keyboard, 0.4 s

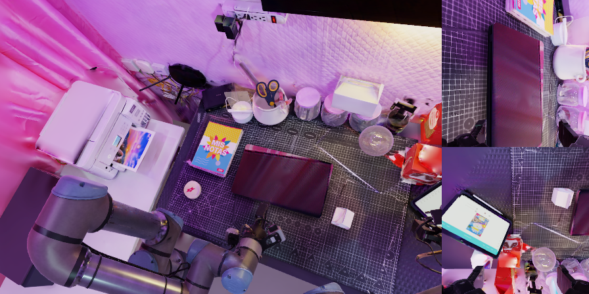R 319 791 77, 17 88 44, -93 0 37, 88. L -109 1059 175, 24 67 70, 22 -74 63, 87. Camera 1210, -23 90 37, 97 25 0

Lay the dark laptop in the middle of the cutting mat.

esc
